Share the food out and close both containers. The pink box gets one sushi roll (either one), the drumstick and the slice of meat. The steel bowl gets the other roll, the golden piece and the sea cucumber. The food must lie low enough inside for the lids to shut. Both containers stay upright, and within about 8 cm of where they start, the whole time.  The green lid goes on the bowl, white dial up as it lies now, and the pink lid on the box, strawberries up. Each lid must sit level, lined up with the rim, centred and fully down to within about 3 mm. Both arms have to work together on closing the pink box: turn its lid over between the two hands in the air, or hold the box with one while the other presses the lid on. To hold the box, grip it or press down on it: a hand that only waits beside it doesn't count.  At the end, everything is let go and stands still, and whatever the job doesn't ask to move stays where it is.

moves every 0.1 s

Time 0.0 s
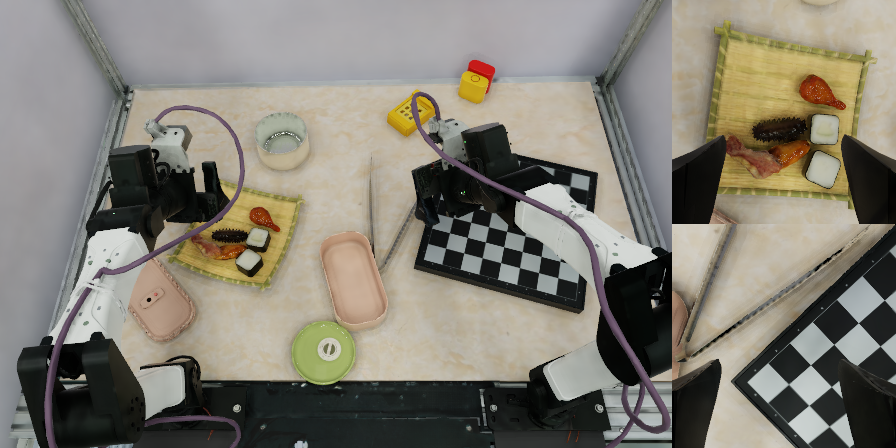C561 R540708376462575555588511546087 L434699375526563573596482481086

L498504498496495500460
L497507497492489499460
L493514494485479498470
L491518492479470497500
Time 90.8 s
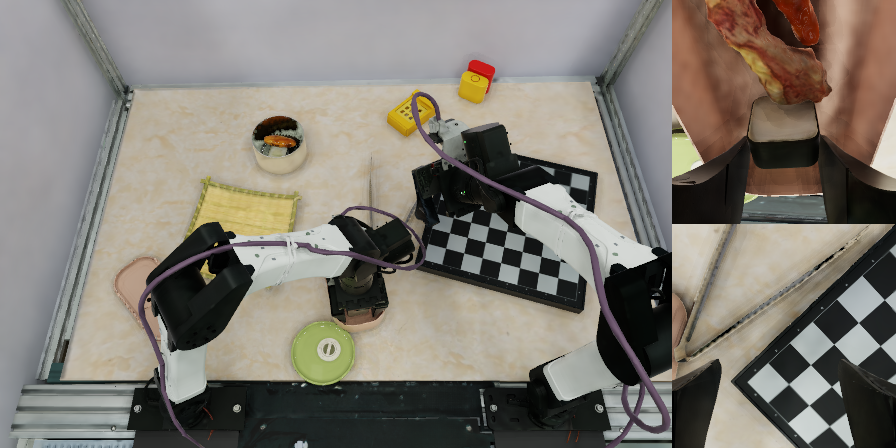C561 R540708376462575555588511546087 L502733331500599512599498515049

L497507501
L496507501
L496507501500500503500
L496507500500500503500
L496507500500500503500
L496507500500500503500
L495507501500500503500
L495507501500500503500
L496507501500500503500
L496507500
L496507500
L496507500
L496507501
L496507501
L497506500
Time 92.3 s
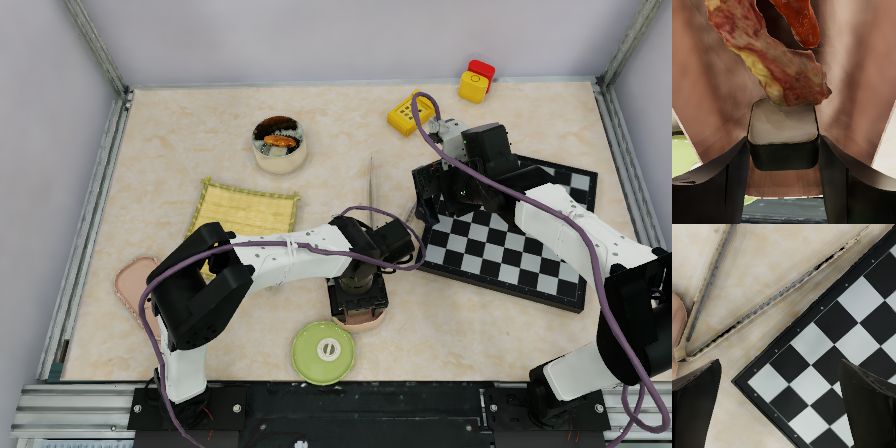C561 R540708376462575555588511546087 L502733331500599513599498515049

L497506500
L497506500
L497506500
L497506500
L497506500
L497505500
L498503500
L498501499
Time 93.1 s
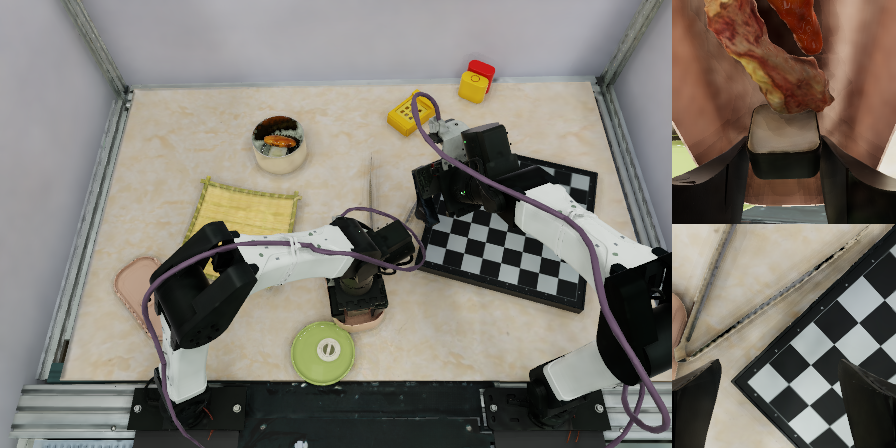C561 R540708376462575555588511546087 L502735331498599513599500515049

L498501499
hold
L498490499
L498480499
L498460499
L500441499
L498440485507510499500
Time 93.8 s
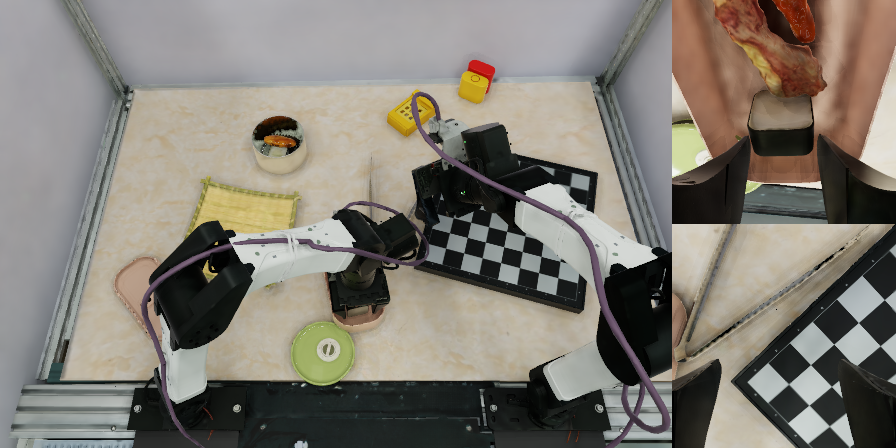C561 R540708376462575555588511546087 L503728332498599513599500515049

L494446468513520498500
L486464448520532499476
L484478438524539500476
L486496451522534500483
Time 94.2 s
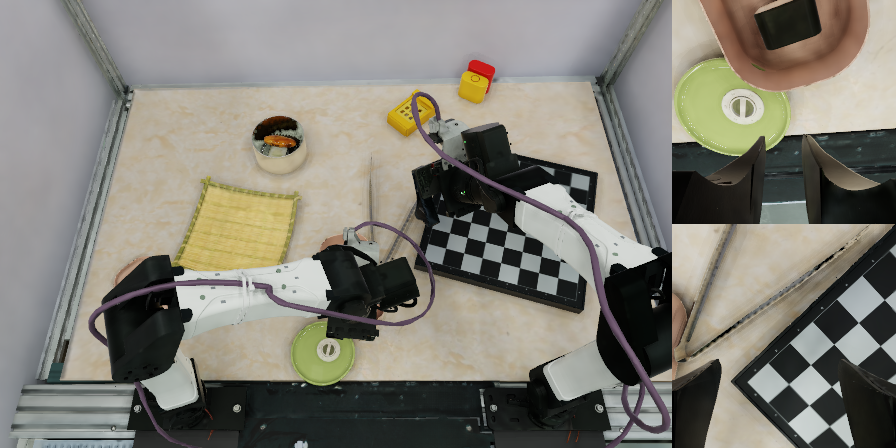C561 R540708376462575555588511546087 L498719314505596528599500484026

L495506470520527497500
L503512492514515496500
L506514503510507495500
L510504507507503494500
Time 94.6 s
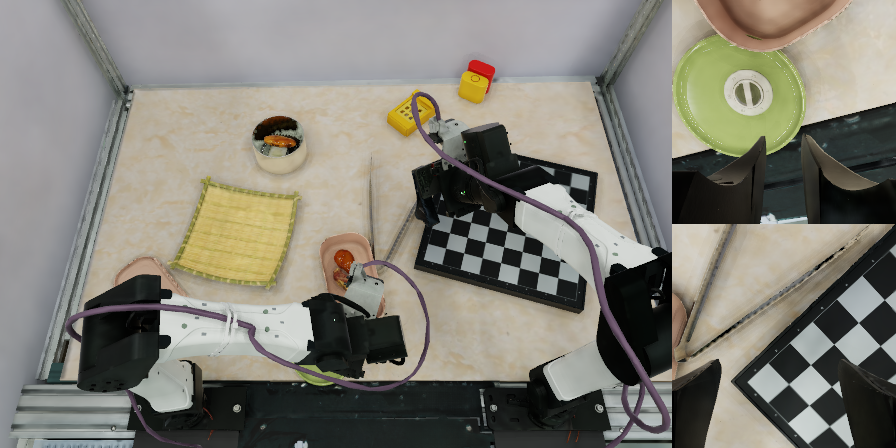C561 R540708376462575555588511546087 L495724308510592537594503467026

L511498506505502494500
L509494505503502496500
L507494504503502497500
L504495503502502498500
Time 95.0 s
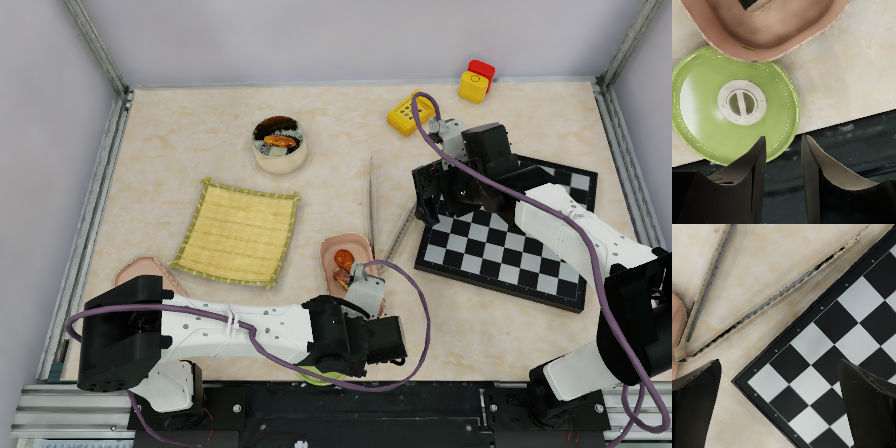C561 R540708376462575555588511546087 L497725309512591539594502467026

L504495503502502498500
L504495503502502498500
L504495502502502498500
L504495502502502498500
L503495502
L503495502
L503495502
L503495502
L503495502
L503495502
L503495502
L503495502
L502495501
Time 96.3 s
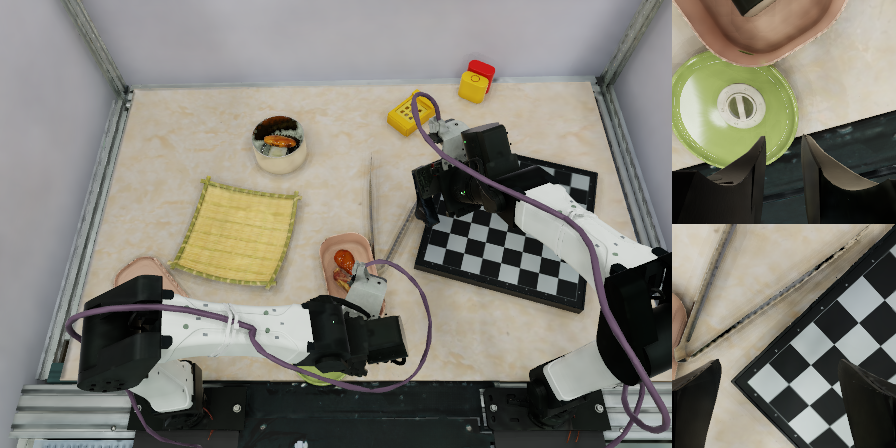C561 R540708376462575555588511546087 L497724309513591540594502466026

L502496501
L502496500
L502497500
L501497500
L501497500
L501497500
L501497500
L502500499
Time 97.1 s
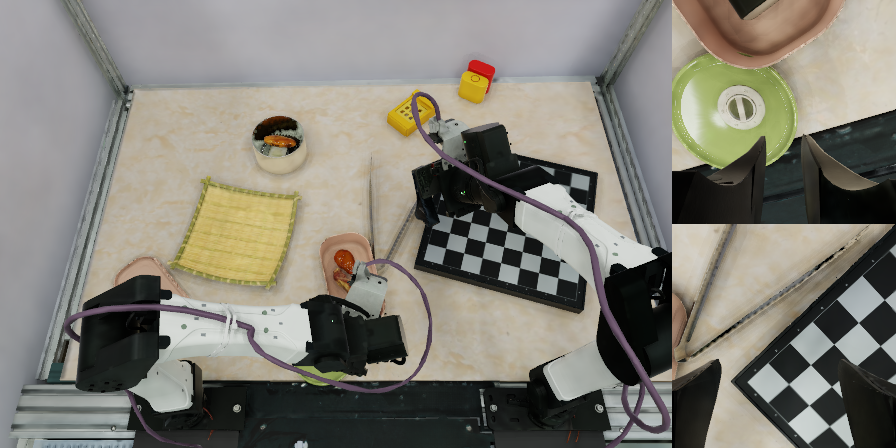C561 R540708376462575555588511546087 L498724310514590540594501465026

L502504499
L503506499
L502509499
L502511499
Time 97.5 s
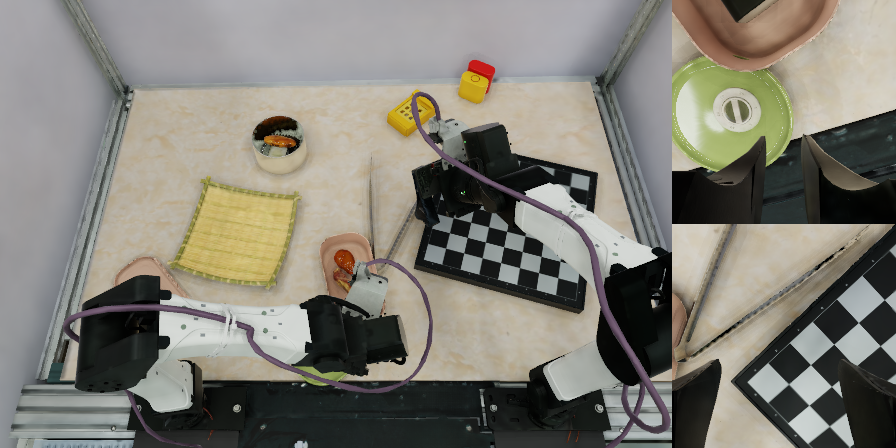C561 R540708376462575555588511546087 L499724310515590541594500465026

L501513499
L501515499
L500516498
L500515498
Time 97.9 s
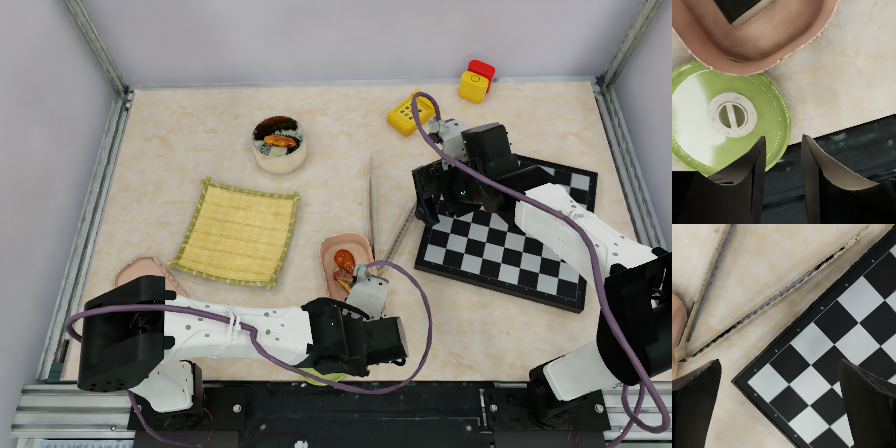C561 R540708376462575555588511546087 L499726310516590541594499465026

L499515498
L499516499
L499515499
L499515499
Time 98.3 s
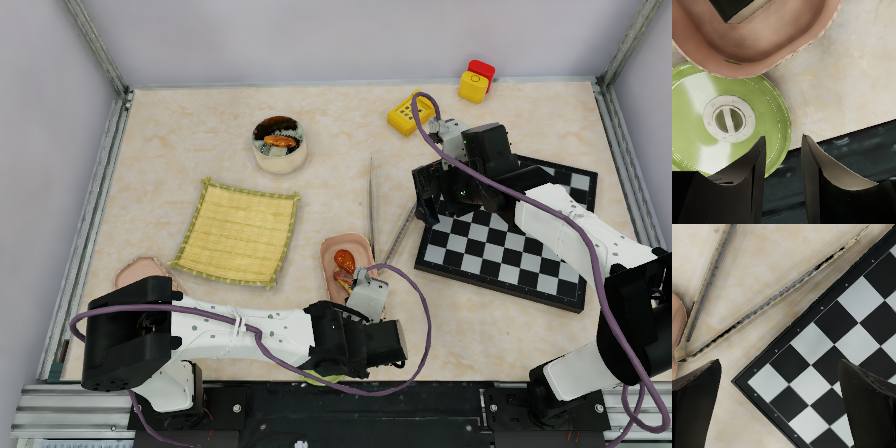C561 R540708376462575555588511546087 L499729310516590541594499465026

L499515499
L499514499
L498515499
L498516499
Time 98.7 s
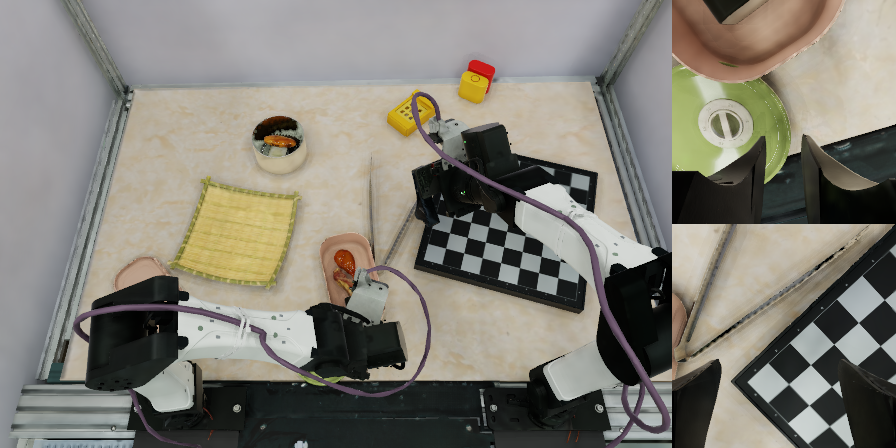C561 R540708376462575555588511546087 L499730310516590541594499465026

L498514499
L498515499
L499515499
L499514499
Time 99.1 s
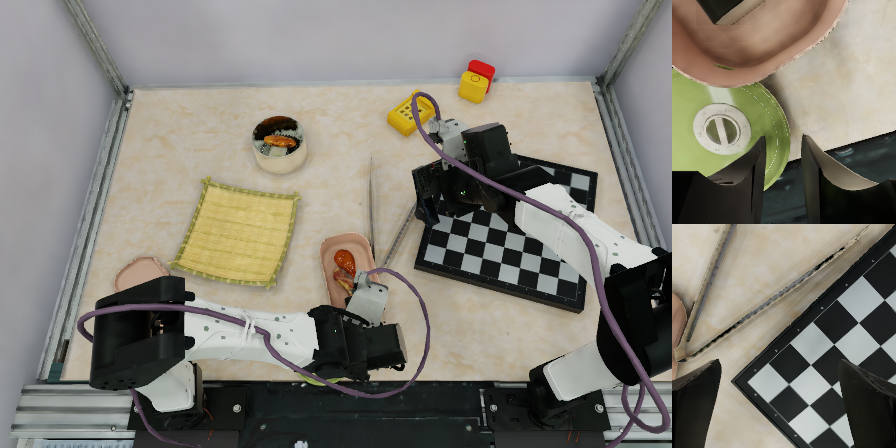C561 R540708376462575555588511546087 L499733310516590541594499465026

L498516499
L497517499
L500500500500500500500
L500500500
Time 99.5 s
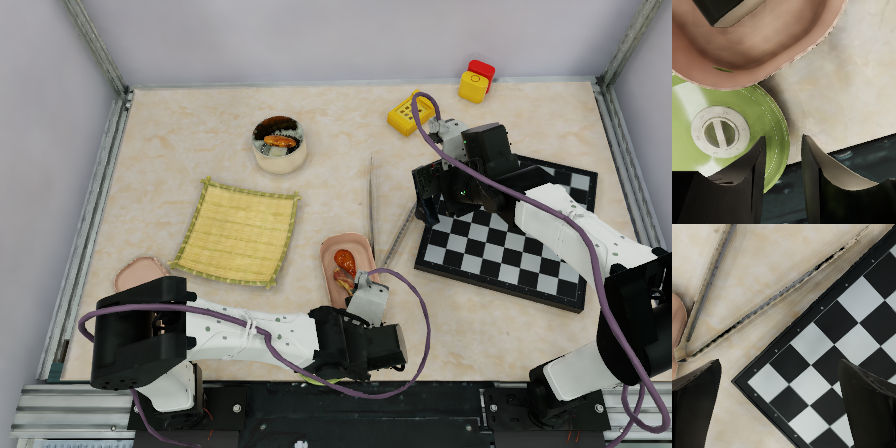C561 R540708376462575555588511546087 L500733310517589542594498465026

hold
hold
L500501500500500500474
L500501500500500500474
L500501499499500500484
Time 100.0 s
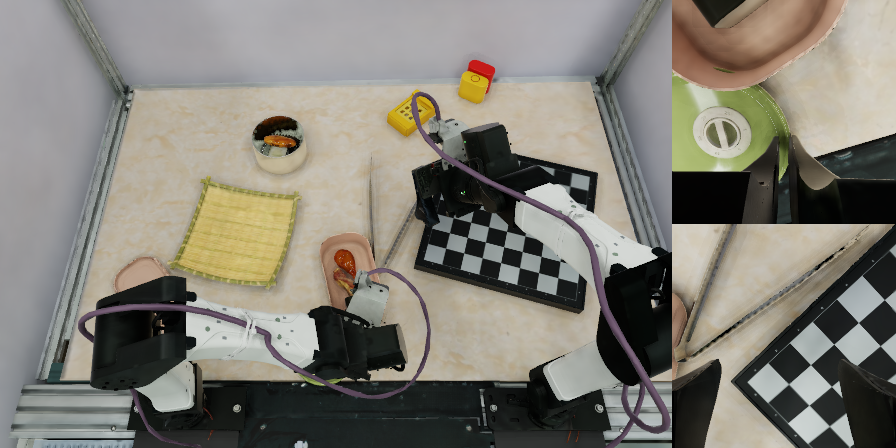C561 R540708376462575555588511546087 L500733310517589542594499465006

L500501499499500500494
L500501499499500500494
L500501499499500500494
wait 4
L498498496
L496496493
L494487491
L492478489
L490466490
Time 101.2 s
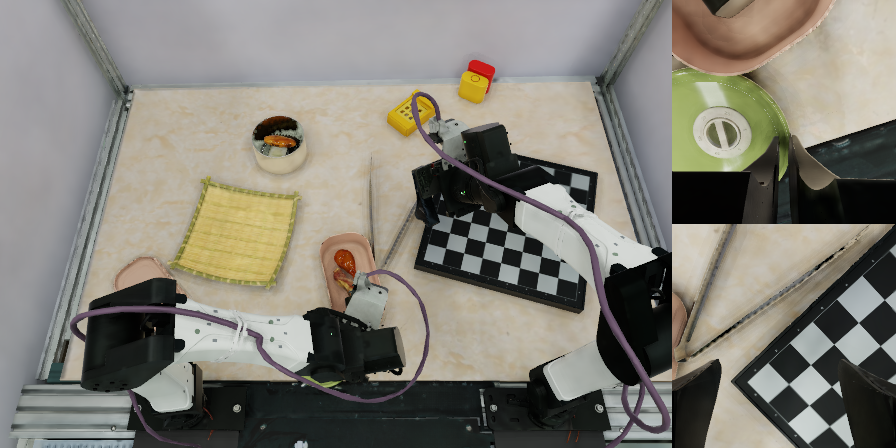C561 R540708376462575555588511546087 L499730308518589541593498463006

L492457492
L495449498
L494445502
L486457522502498503494
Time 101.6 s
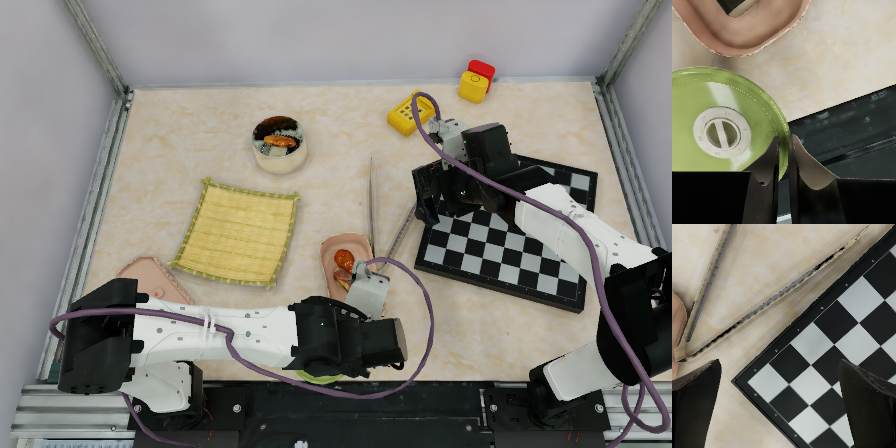C561 R540708376462575555588511546087 L500715308521588542593495463006

L480468540503498504494
L474481560505498504494
L475486568506500504494
L481486570506503502494
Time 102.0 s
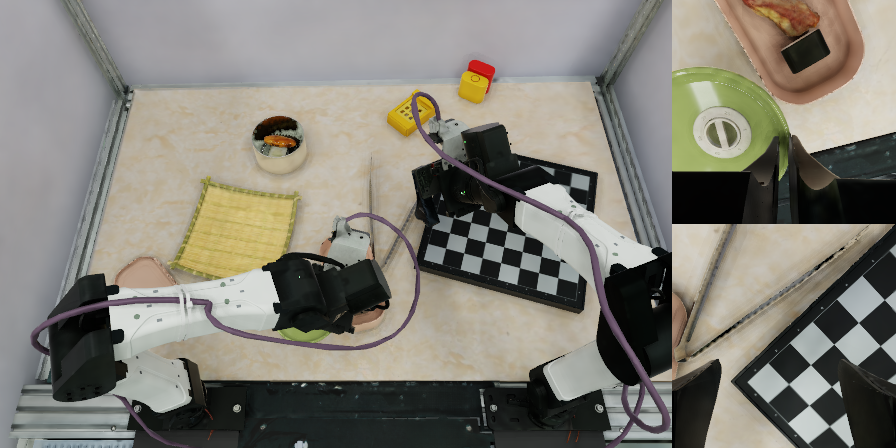C561 R540708376462575555588511546087 L493710323515588546595499470006

L488486570507506500494
L492485572507507498494
L496484574508507497494
L499484577508507496494
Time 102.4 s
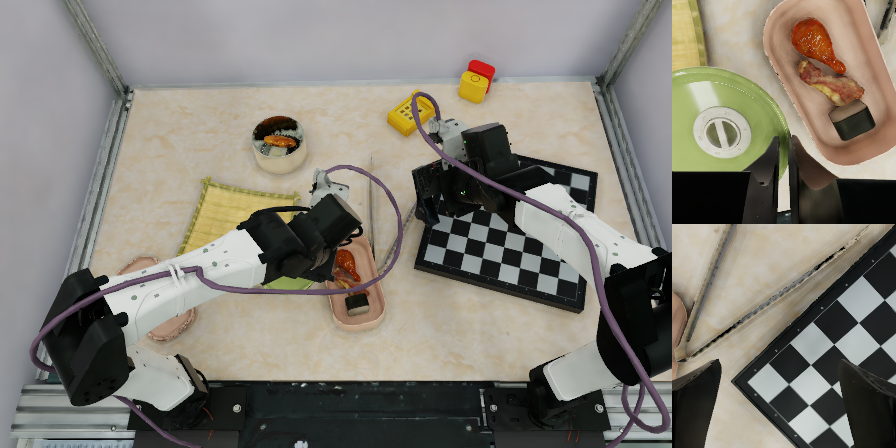C561 R540708376462575555588511546087 L485708347513585550596502471006

L499486577508507497494
L499485578509507496494
L499484579509507496494
L498483580510506496494
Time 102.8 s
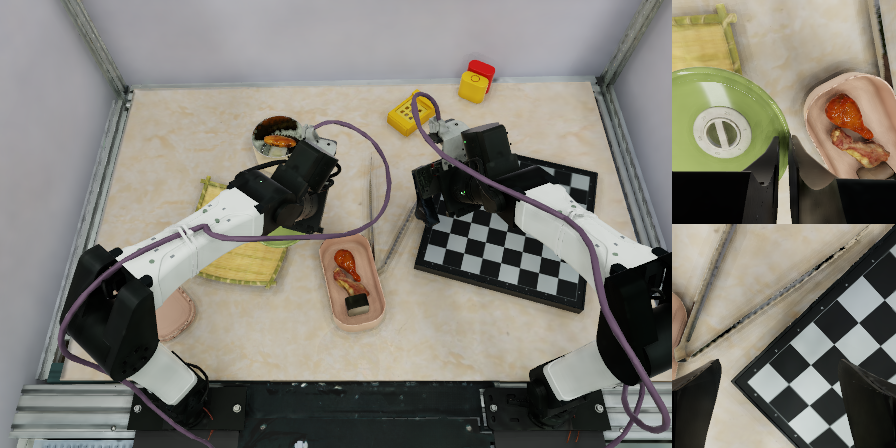C561 R540708376462575555588511546087 L481706366514583554596503471006

L498483582510506496494
L497483581510506496494
L496483582510505496494
L495482581511505496494
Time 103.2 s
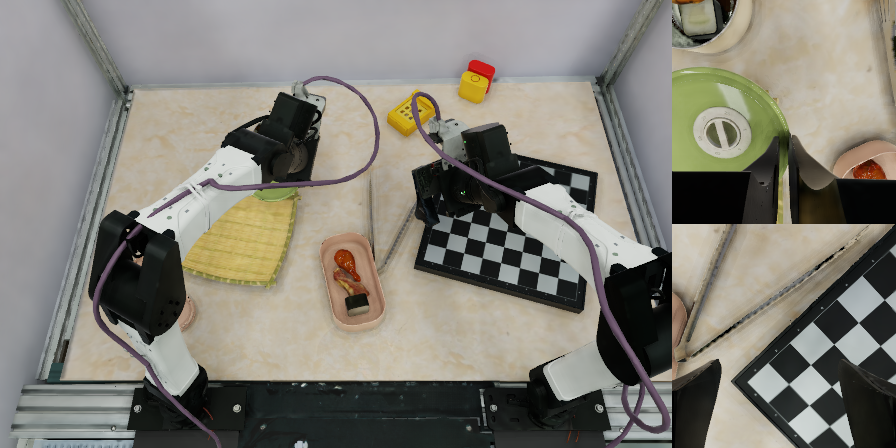C561 R540708376462575555588511546087 L476703392516579559595503470006

L495482582511505496494
L496486577510504496494
L498489573509504496494
L503500556506504497494
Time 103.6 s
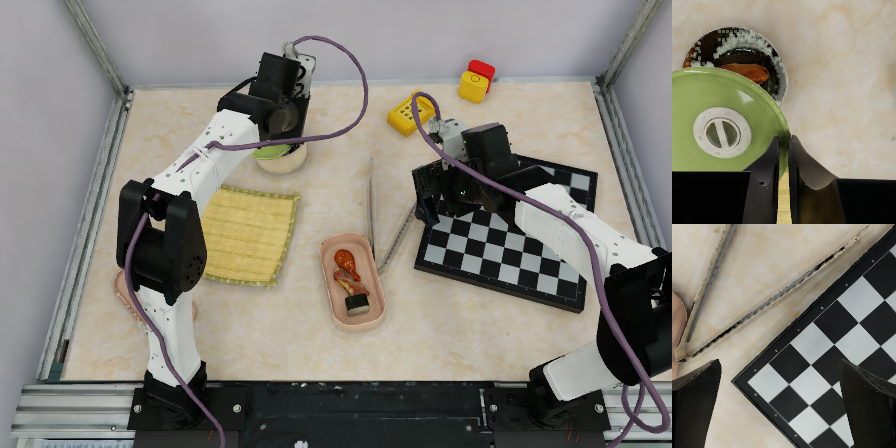C561 R540708376462575555588511546087 L473702415517574565595504471006

L508509543504504498494
L509515526501504498494
L509516517500503498494
L507507512501503498494
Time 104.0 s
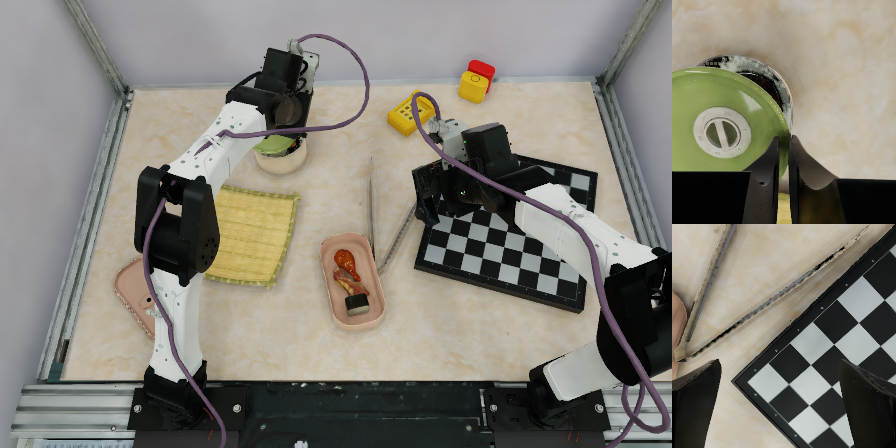C561 R540708376462575555588511546087 L473708421517576562595504469006

L506498511502502497494
L505492511504502497494
L505491511504501497494
L504493510503501497494
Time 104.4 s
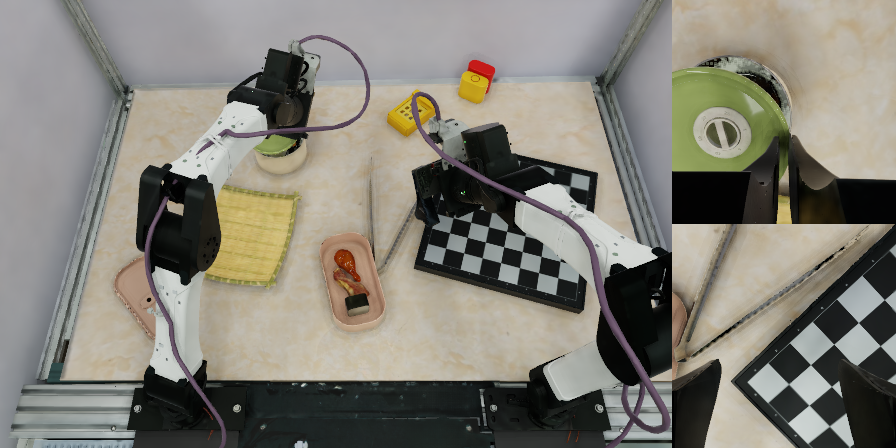C561 R540708376462575555588511546087 L474709421518576562595504468006

L504494510503501497494
L504493510503501497494
L505494510503501497494
L504494510503501497494
L504494510503501497494
L504494510503501497494
L504494510503501497494
L504494510503501497494
L504495509503501498494
L502497506
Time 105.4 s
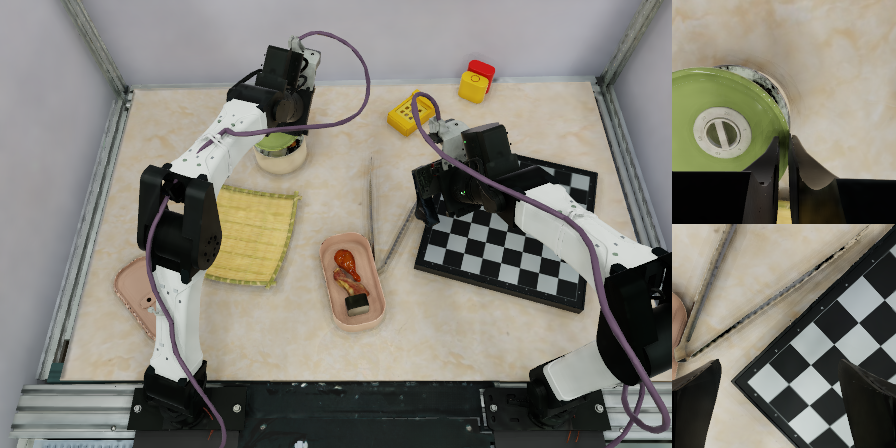C561 R540708376462575555588511546087 L474707423519575563595503468006

L501499504
L501499503
L501499503
L501499503
L501499503
L501499503
L501499503
L501499503
L501499502
L501499502
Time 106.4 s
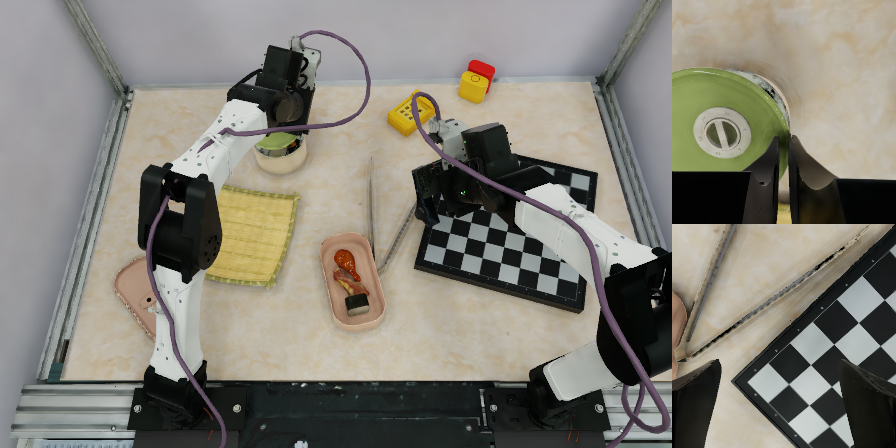C561 R540708376462575555588511546087 L475707423520574564594503467006

L500499502
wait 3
L501504501
L502509502499500500494
L502514502
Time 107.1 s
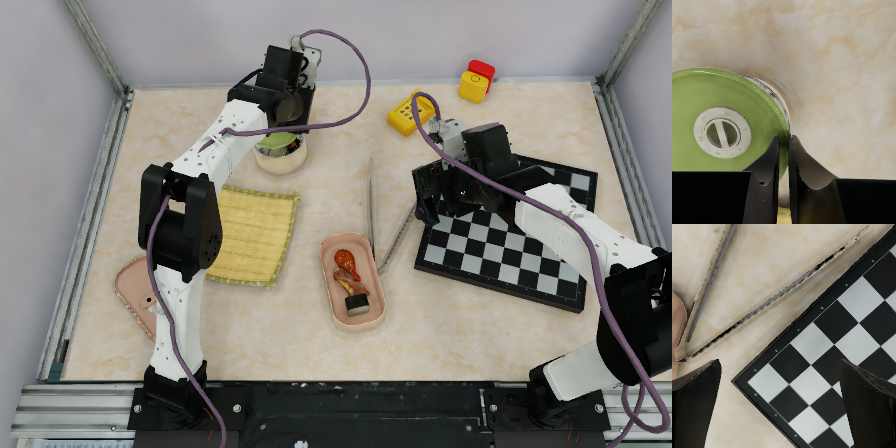C561 R540708376462575555588511546087 L475708424520574564594503467006

L502517502497500500494
L502516500497500500494
L501513499497500500494
L500510497497500500494
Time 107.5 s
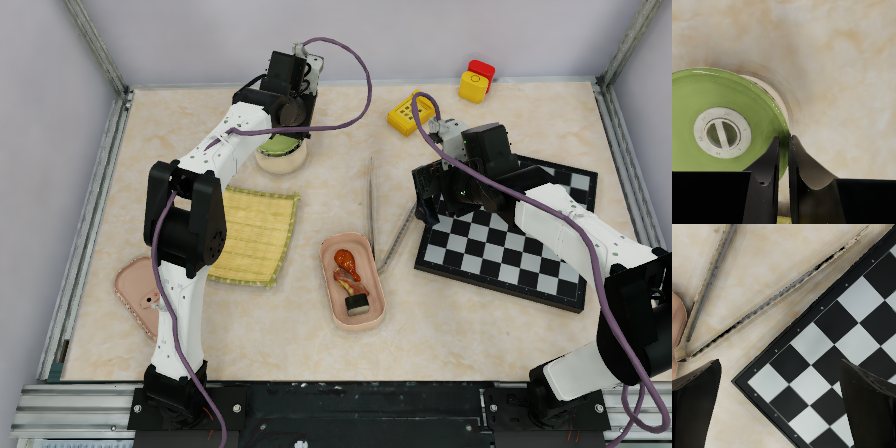C561 R540708376462575555588511546087 L475713424520576562594503467006

L500508496497500500494
L499507493496500501494
L498508490494500501494
L497508488493499502494
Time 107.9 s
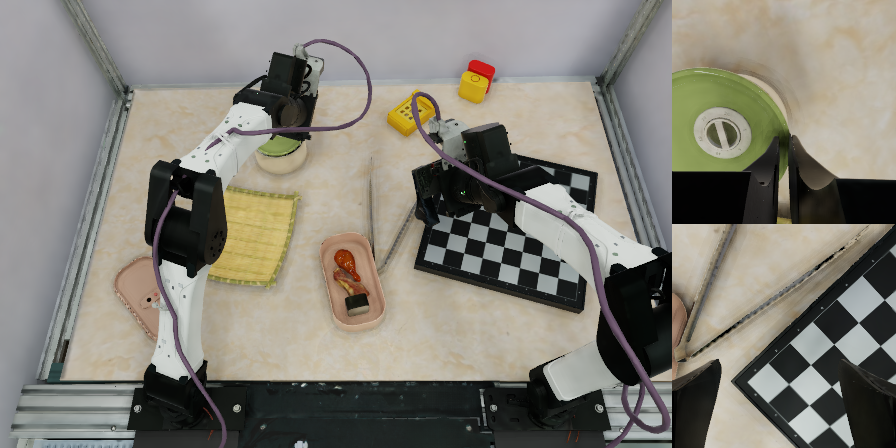C561 R540708376462575555588511546087 L475714424520577561594502466006

L496509486492499502494
L496510486490499502494
L496512486488500503494
L497513487487500503494
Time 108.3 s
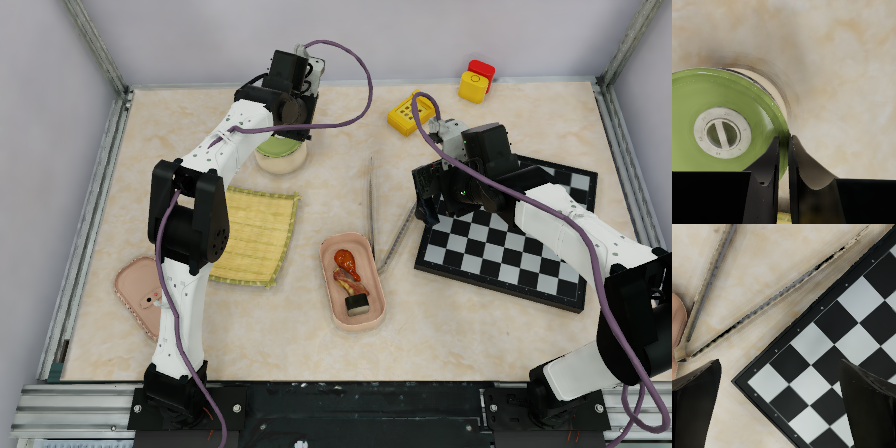C561 R540708376462575555588511546087 L475715423519579558594502466006

L496515485485499504494
L495516483484499504494
L495517481483499504494
L495516480486499503494
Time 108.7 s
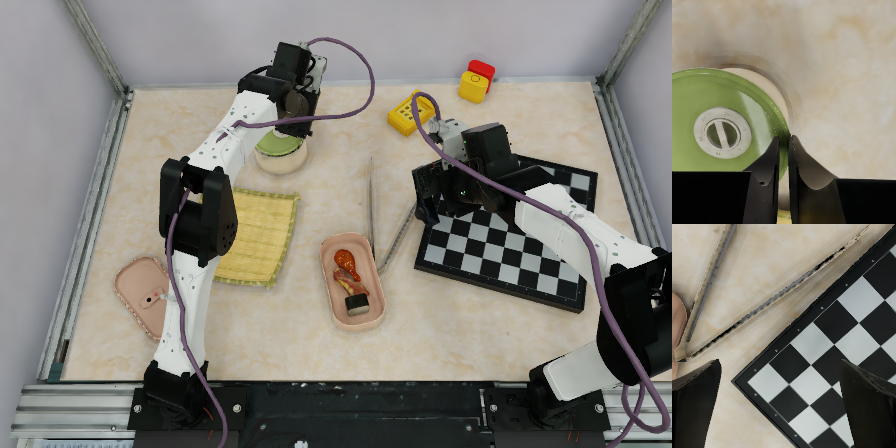C561 R540708376462575555588511546087 L475716425517583552594502466006

L495515479487499503494
L495514479489499502494
L496512482491499502494
L497509485492499501494
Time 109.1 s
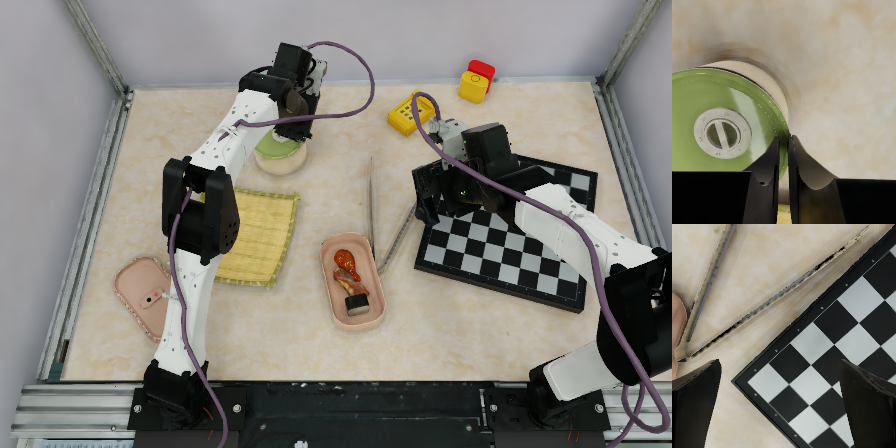C561 R540708376462575555588511546087 L475718423517586549594501466006

L497508485493499501494
L497508485493499501494
L497508486493499501494
L497508486493499501494
L497508486493499501494
L497508486493499501494
L497508486493499501494
L497508486493499501494
L497507487494499501494
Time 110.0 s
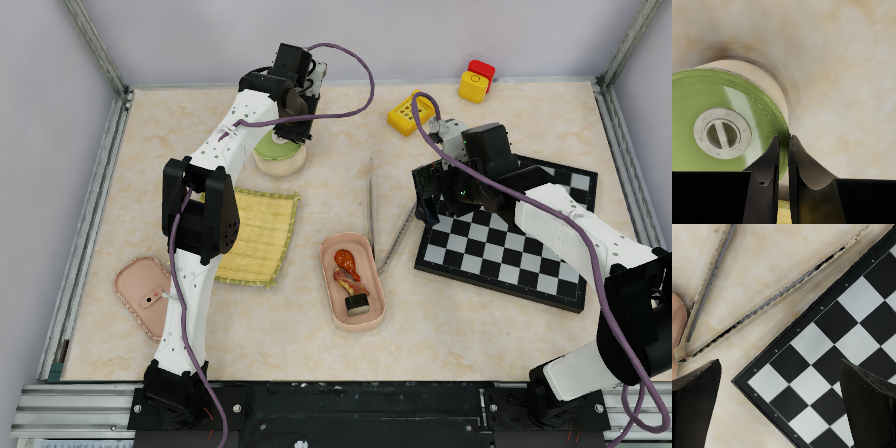C561 R540708376462575555588511546087 L475718422517587547594501466006

L498506490495499501494
L498506491496499501494
L498506491496499501494
L498505492496499501494
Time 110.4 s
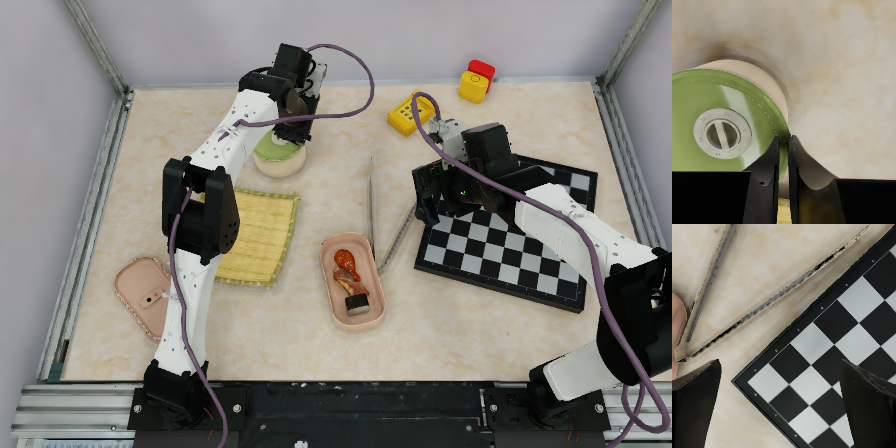C561 R540708376462575555588511546087 L475718422516587547594501466006

L498505492496499501494
L498505492496499501494
L499505493497499501494
L499505493497499501494
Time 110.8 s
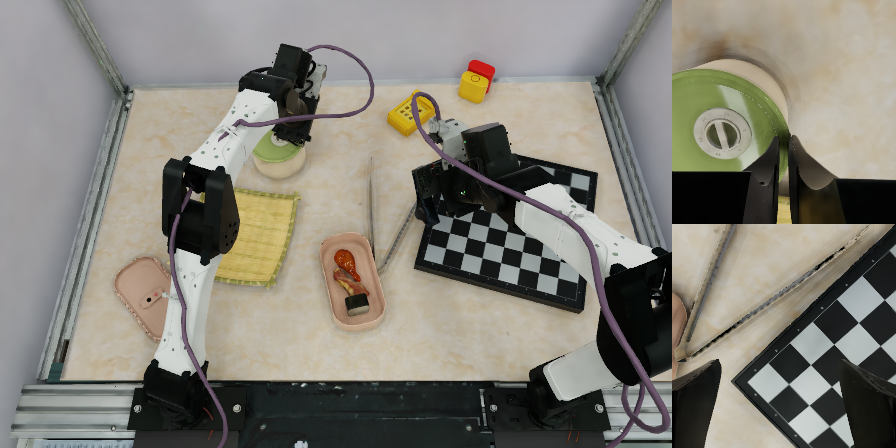C561 R540708376462575555588511546087 L475718421516587546594500466006

L499505494
L499504494
L499505494
L499504494497499501514
L499504494497499501511
L499504495498499501510
L500503498
